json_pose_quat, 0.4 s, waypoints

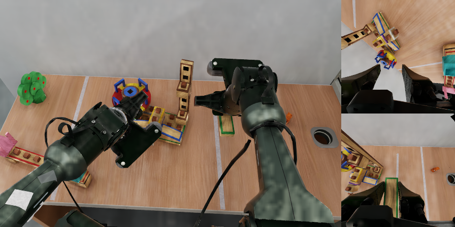R 296 -141 177, 45 6 -89, 4 -100 -5, 31. L 255 107 165, 60 7 -79, -61 68 -41, 53. Camera -112 -31 712, 58 3 -81, 6 -100 0
{"right": {"position": [0.296, -0.141, 0.177], "rotation": [0.028, -0.972, -0.016, -0.231], "gripper": 0.031}, "left": {"position": [0.255, 0.107, 0.165], "rotation": [0.305, -0.387, 0.865, -0.098], "gripper": 0.053}}

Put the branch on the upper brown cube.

{"right": {"position": [0.277, -0.117, 0.192], "rotation": [0.012, -0.973, 0.023, -0.229], "gripper": 0.000}, "left": {"position": [0.224, 0.121, 0.149], "rotation": [0.231, -0.521, 0.812, -0.129]}}
